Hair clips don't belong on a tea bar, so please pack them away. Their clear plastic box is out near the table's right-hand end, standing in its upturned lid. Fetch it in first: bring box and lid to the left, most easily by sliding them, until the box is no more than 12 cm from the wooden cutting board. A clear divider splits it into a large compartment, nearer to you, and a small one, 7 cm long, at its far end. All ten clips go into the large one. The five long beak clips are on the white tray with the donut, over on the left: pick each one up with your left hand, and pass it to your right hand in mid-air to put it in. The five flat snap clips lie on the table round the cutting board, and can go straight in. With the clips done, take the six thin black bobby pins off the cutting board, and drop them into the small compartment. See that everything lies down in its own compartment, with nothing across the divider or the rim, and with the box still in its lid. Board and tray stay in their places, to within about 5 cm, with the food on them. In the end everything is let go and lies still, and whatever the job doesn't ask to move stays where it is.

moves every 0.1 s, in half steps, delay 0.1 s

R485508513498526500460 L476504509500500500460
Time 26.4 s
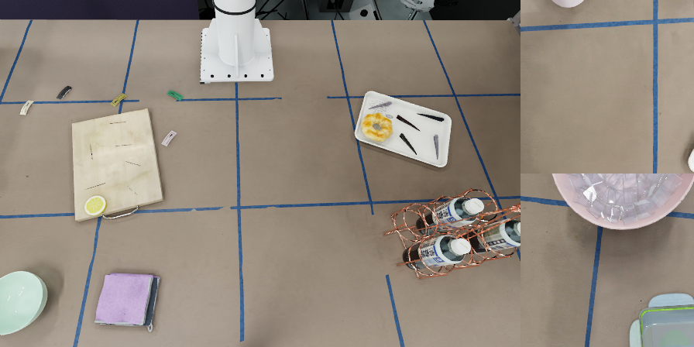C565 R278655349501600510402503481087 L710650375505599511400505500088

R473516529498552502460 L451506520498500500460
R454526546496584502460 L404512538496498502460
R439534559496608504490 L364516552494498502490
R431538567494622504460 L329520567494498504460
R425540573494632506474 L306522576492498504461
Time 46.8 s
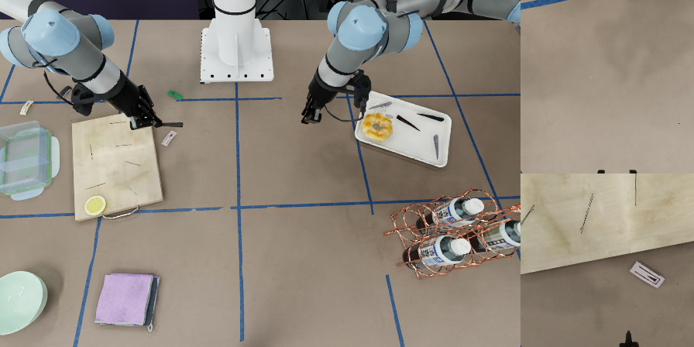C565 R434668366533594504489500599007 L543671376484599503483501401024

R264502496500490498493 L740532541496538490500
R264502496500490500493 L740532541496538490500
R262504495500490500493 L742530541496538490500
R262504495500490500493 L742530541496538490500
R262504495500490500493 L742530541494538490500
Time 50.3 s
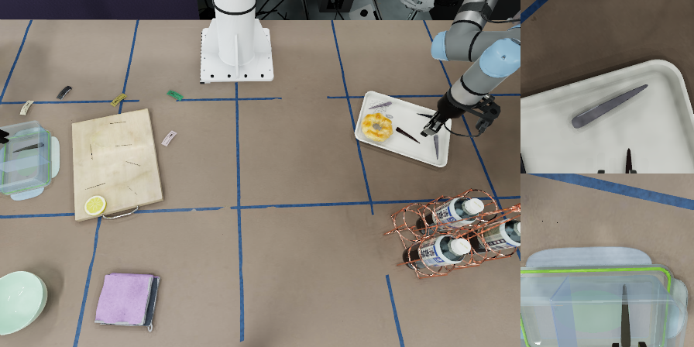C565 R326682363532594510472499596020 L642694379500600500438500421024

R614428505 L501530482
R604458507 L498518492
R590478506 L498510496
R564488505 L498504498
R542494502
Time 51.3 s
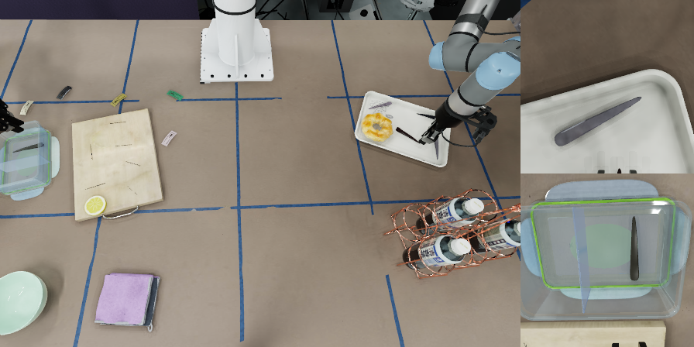C565 R345671364532594510473499596020 L643698376500600500439501421024

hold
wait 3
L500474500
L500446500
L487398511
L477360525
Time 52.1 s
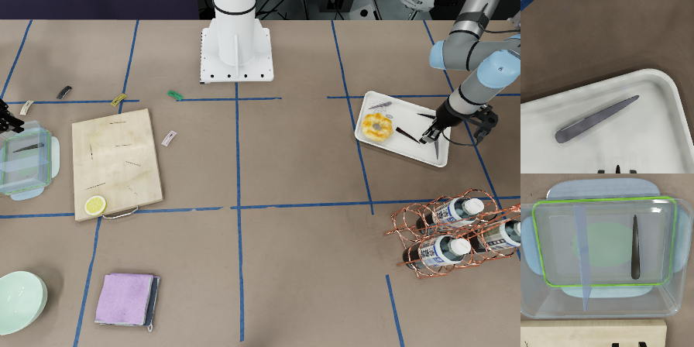C565 R345671364533594510473500596020 L642696376500600500439501421024

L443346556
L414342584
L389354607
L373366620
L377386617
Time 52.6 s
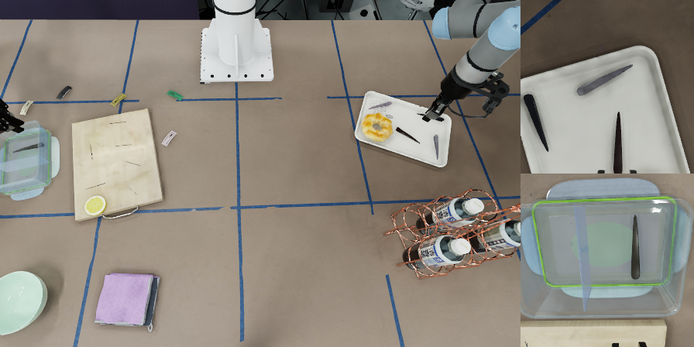C565 R345671364532594510473500596020 L633674385500600500439500421024

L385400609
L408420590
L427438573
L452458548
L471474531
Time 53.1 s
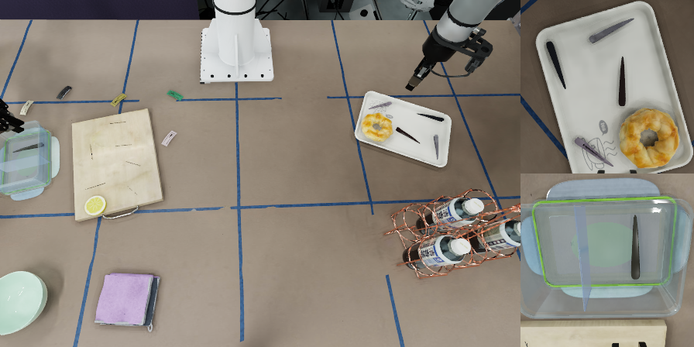C565 R345671364532594510473500596020 L617660400500600500439500421024

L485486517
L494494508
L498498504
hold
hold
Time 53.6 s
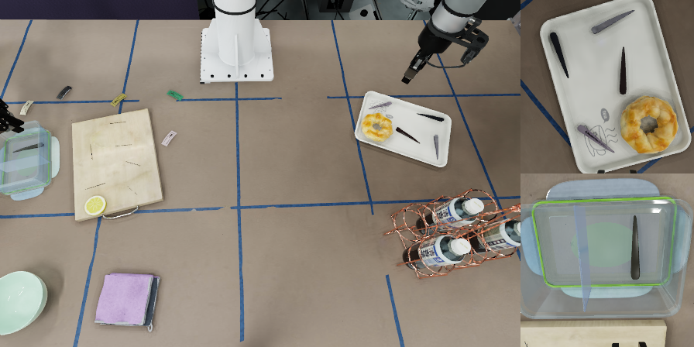C565 R345671364532594510473500596020 L614657403500600500439501421024

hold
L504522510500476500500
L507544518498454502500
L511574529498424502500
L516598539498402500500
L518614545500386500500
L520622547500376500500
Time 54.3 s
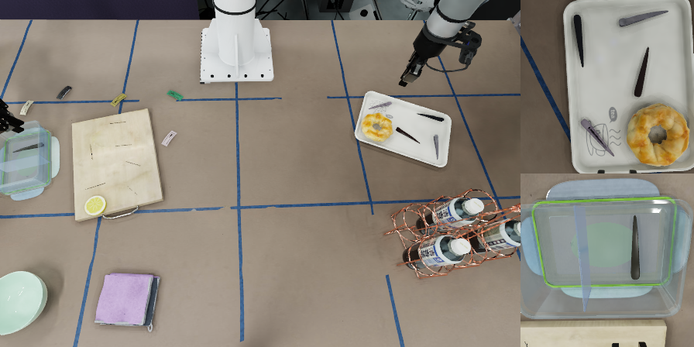C565 R345671364532594510473500596020 L615665406500600500462500407024

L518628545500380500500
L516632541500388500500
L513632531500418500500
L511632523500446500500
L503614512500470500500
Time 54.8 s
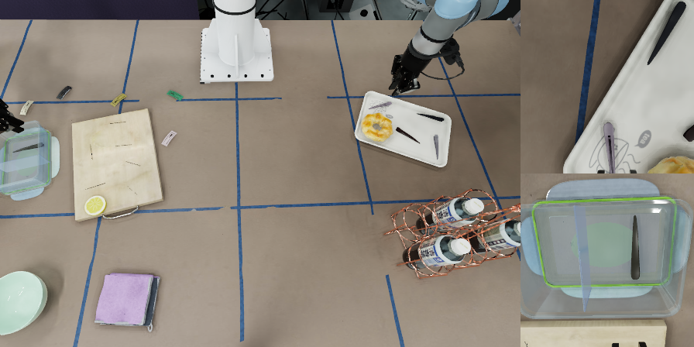C565 R345671364532594510473500596020 L617684412500600500520500402024

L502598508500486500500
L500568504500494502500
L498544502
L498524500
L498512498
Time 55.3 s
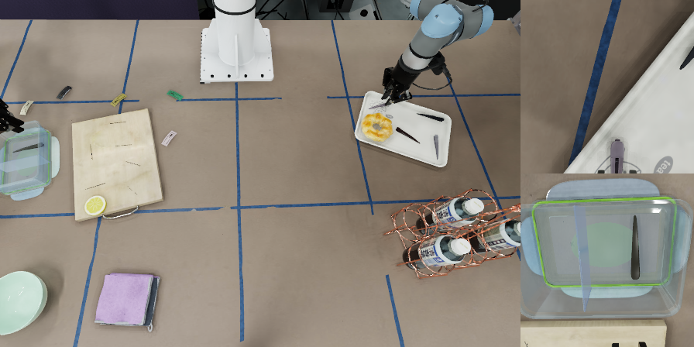C565 R345671364532594510473500596020 L618697414500600500529500404024

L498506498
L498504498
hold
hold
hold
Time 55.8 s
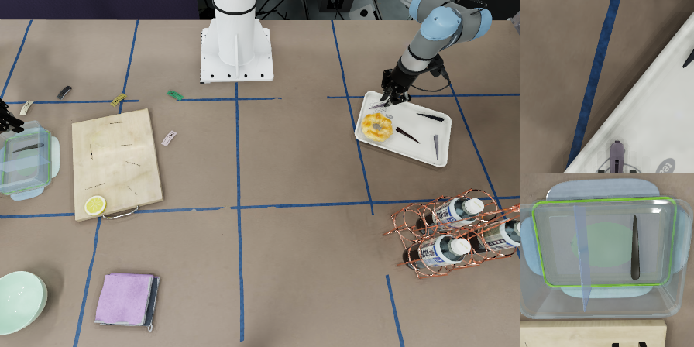C565 R345671364532594510473500596020 L618698413500600500529500404024

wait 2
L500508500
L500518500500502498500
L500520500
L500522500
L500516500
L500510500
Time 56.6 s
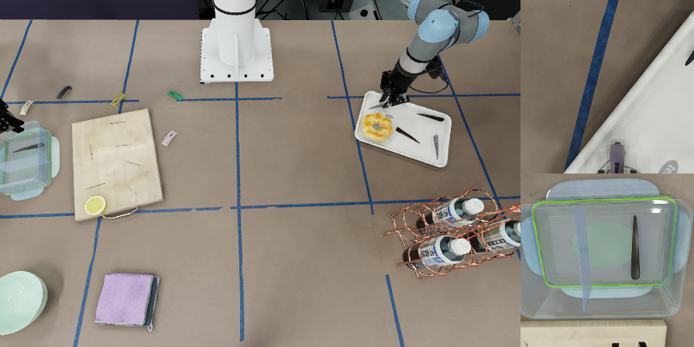C565 R345671364532594510473500596020 L617700413500600500528500404024

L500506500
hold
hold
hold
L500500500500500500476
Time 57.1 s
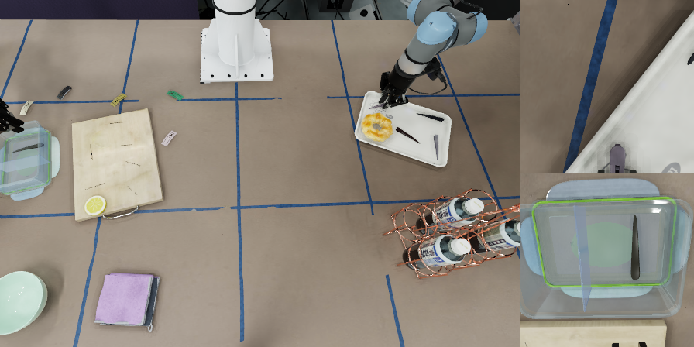C565 R345671364532594510473500596020 L617701413500600500528500404024

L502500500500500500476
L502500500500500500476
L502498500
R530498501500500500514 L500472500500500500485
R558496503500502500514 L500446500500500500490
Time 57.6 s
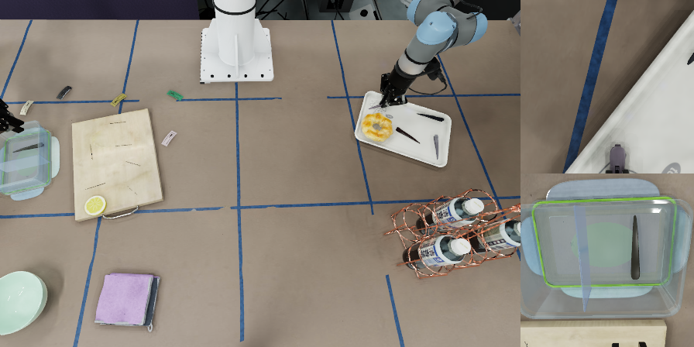C565 R345671364532594510473500596020 L617701413500600500528500404011

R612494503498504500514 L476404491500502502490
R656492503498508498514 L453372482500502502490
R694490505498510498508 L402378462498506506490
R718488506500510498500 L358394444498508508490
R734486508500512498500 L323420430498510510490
